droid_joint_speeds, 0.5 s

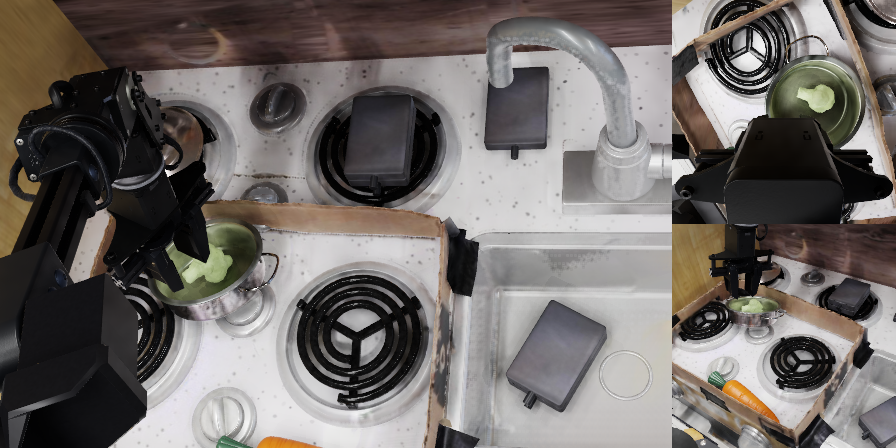R joints 19 17 13 11 72 -51, 279 121 91, -26 8 -96, 87 -42 -26, 23. Camera 9 -191 705, 41 28 -87, 9 -96 -26

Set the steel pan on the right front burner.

[0.11, 0.13, -0.10, -0.14, 0.19, -0.39, 0.59]
